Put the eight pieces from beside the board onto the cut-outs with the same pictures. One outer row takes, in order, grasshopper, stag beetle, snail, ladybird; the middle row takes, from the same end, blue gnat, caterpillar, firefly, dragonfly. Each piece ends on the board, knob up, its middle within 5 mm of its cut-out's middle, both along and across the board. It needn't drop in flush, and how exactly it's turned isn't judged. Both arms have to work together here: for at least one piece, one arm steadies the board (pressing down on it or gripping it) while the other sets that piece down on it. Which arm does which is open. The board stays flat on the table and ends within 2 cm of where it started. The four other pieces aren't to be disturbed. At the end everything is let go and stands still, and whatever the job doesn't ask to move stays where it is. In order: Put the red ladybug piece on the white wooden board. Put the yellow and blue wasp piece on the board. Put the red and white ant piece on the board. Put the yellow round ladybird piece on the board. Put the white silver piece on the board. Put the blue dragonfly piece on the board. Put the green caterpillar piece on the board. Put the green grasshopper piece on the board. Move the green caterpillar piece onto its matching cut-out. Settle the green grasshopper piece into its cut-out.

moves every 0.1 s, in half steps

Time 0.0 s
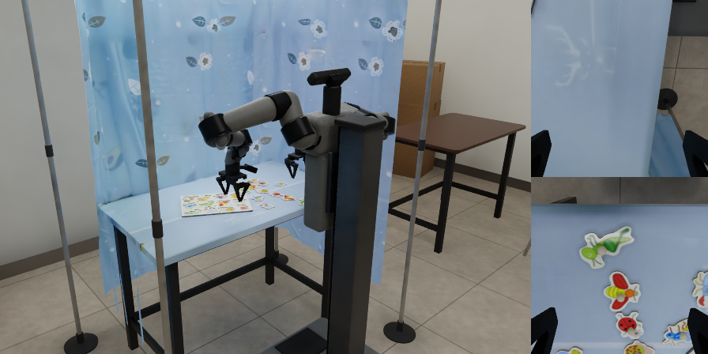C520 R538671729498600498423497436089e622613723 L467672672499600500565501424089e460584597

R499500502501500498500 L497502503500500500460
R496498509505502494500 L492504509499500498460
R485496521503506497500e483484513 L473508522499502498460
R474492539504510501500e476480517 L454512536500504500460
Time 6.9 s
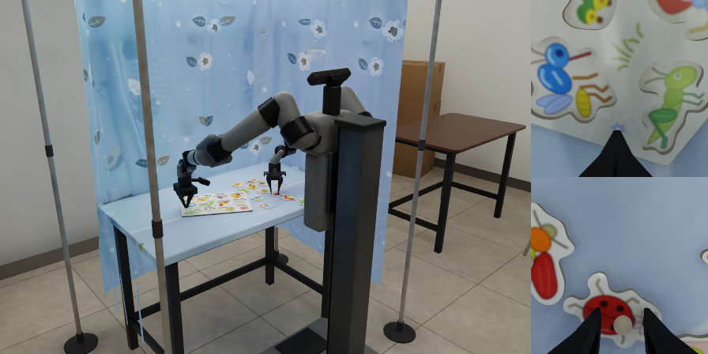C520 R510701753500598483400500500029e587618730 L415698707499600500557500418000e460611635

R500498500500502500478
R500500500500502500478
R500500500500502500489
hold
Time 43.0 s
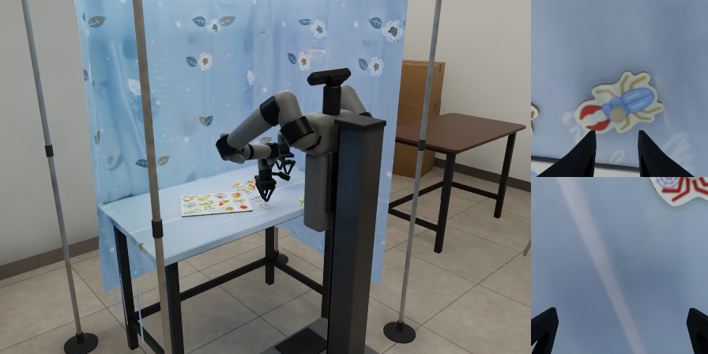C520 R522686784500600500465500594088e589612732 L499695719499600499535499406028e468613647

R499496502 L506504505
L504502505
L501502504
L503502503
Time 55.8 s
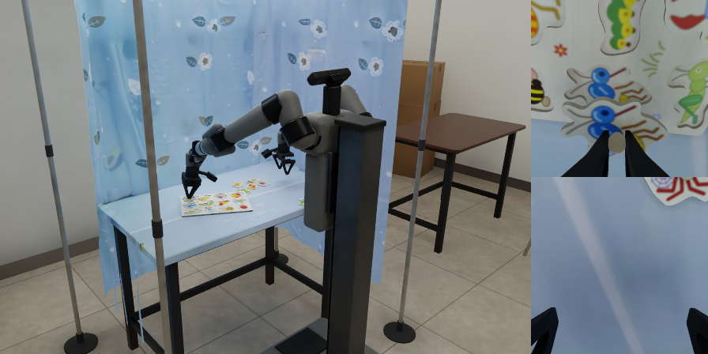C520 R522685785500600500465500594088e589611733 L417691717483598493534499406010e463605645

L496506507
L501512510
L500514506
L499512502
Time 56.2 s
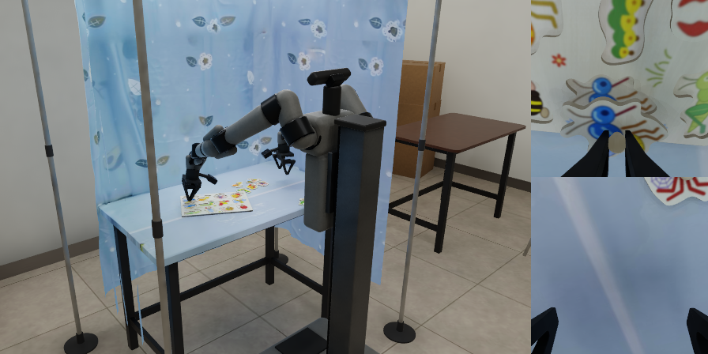C520 R522685785500600500465500594088e589611733 L417694717483598494533500406010e464606647

L500504506
L498500509
L498496507
L498494507
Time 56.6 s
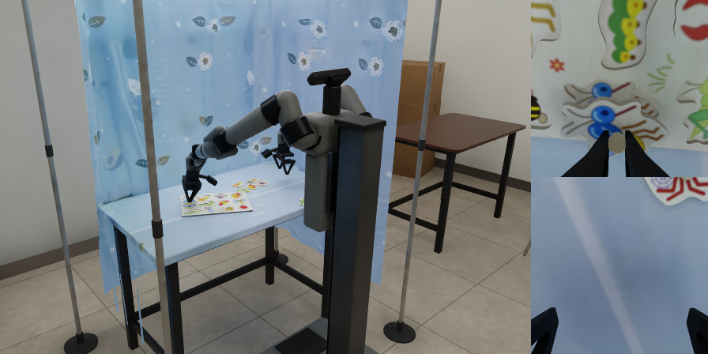C520 R522685785500600500465500594088e589611733 L417695717483598494533500406010e464607647

L500494506
L500494506
L500494506
L497496505
L499496502
L501496504
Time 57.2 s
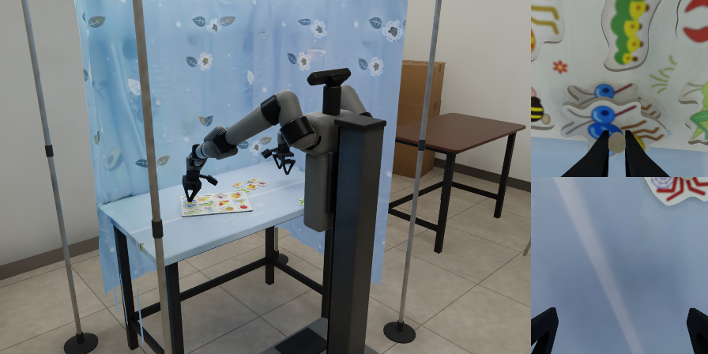C520 R522685785500600500465500594088e589611733 L417695718483598494532500405010e464607647

hold
hold
L498504501500502500500
L498506501
L499512502
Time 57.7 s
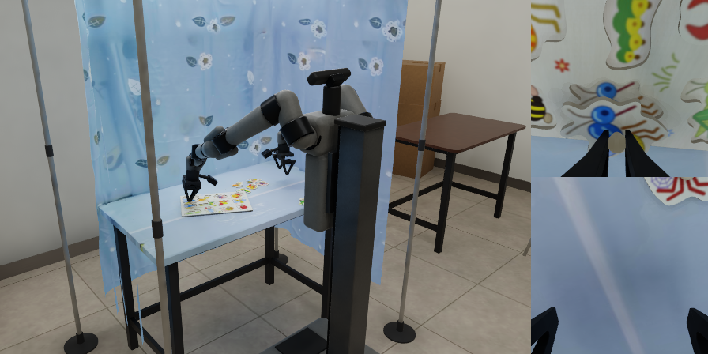C520 R522685785500600500465500594088e589611733 L416695718482598495532501405010e465607648

L501518502
L504520501
L506520500
L504512501
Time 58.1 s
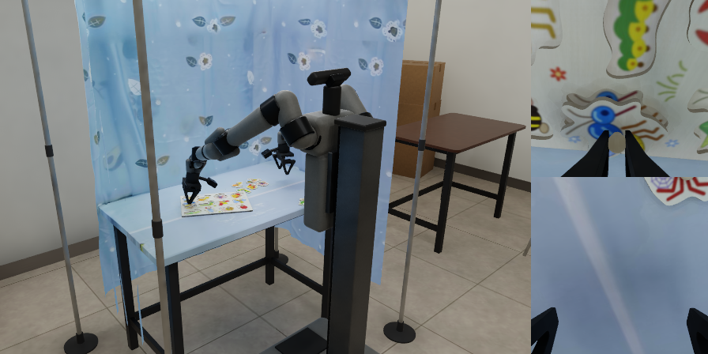C520 R522685785500600500465500594088e589611733 L416698718482598495532500405010e466609649

L504508501
L504506501500502500519
L502506501500502500519
L502504499499500498513
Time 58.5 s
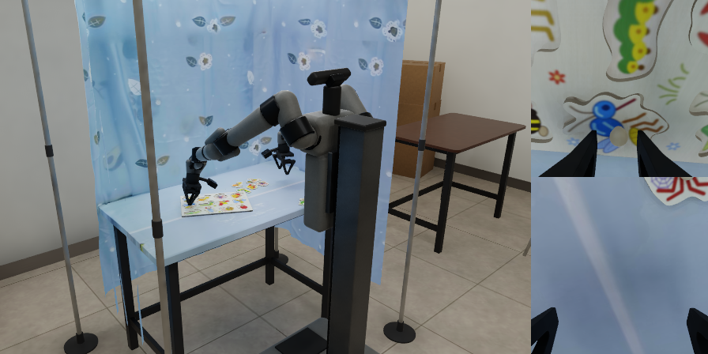C520 R522685785500600500465500594088e589611733 L417698719482598495531501405027e466609650

L504504499
hold
L504502499
hold
L502494499
L502488499
L500474500
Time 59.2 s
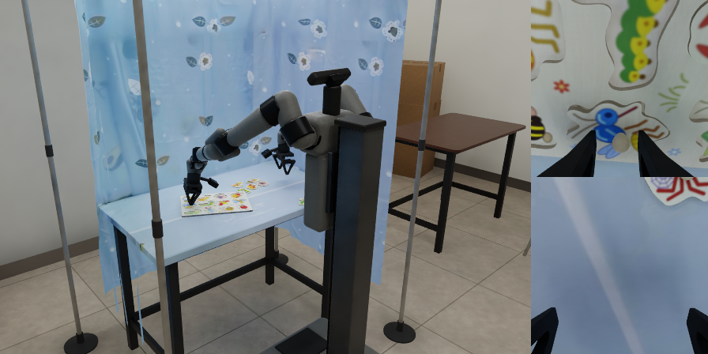C520 R522685785500600500465500594088e589611733 L418698719484599496530501405028e466609649

L500462500
L507460510501486498500
L523466522504476491500
L559478547509460481500
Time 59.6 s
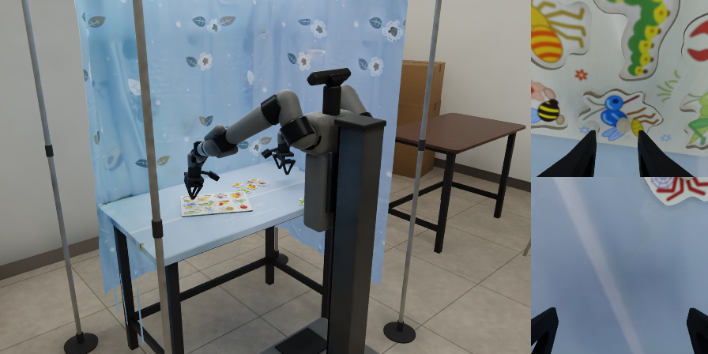C520 R522685785500600500465500594088e589611733 L421692721488599495542501409028e465607649

L584484569513448473500
L617490597522440469500
L632498604526434468500
L632504606531430470500
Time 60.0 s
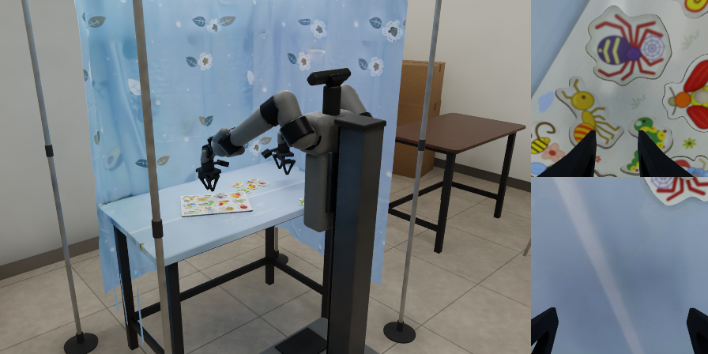C520 R522685785500600500465500594088e589611733 L441690739507599511578502437028e470612656

L628502605534428474500
L627502601536430479500
L625506595537434483500
L609510577530446487500
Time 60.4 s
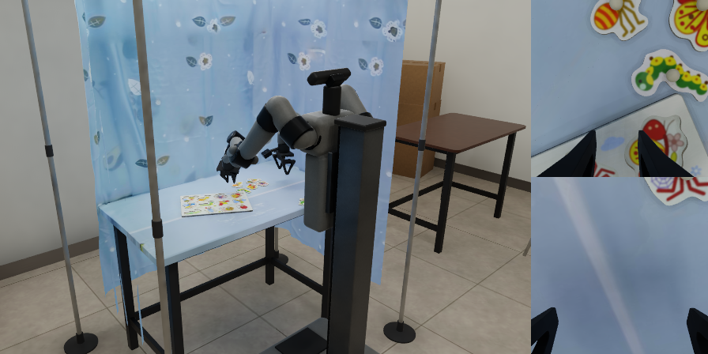C520 R522685785500600500465500594088e589611733 L463689760505591540598504481028e480626661

L594512558524456489500
L561510539515472494500
L539508520507484496500
L513510509502494499500
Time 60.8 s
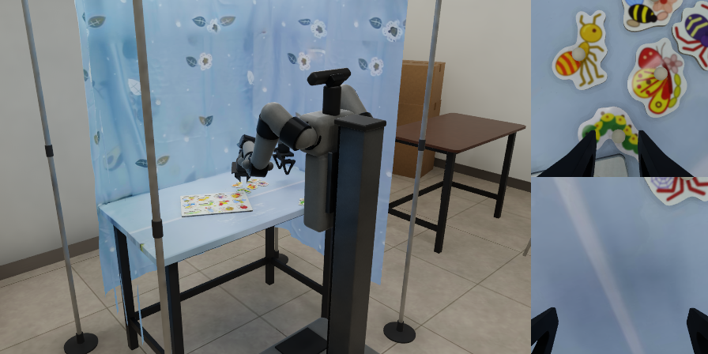C520 R522685785500600500465500594088e589611733 L474690767501587550600500498028e492636664

L500518500
L495522497
L495518497
L498510501
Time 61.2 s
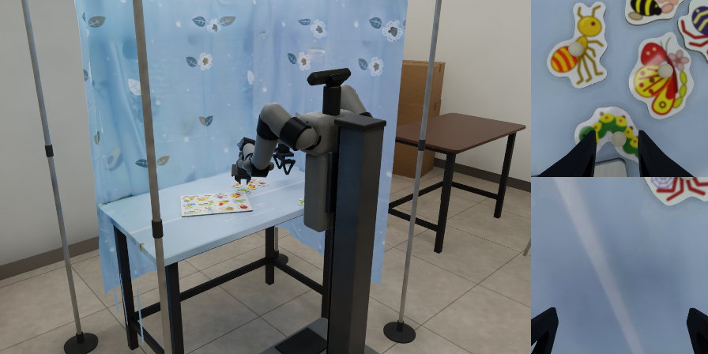C520 R522685785500600500465500594088e589611733 L474694767501587550600500499028e493636665

L498506501
L496502501
L494500500
L496500499
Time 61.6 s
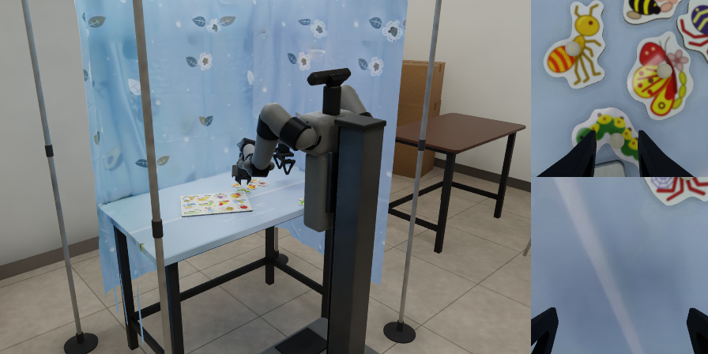C520 R522685785500600500465500594088e589611733 L474694767500587550600500499028e493636665

L496498501
L496500499
L496498501
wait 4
L501514498
L503526495
L502530493500498500500
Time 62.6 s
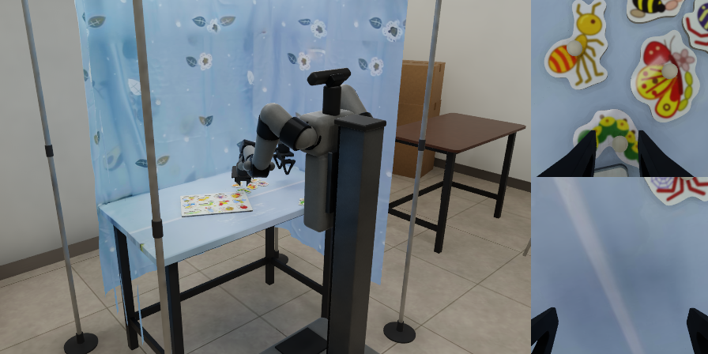C520 R522685785500600500465500594088e589611733 L474697767500587550600501499028e493637665

L502530491
L503520495
L502514499
L502506499499500498479
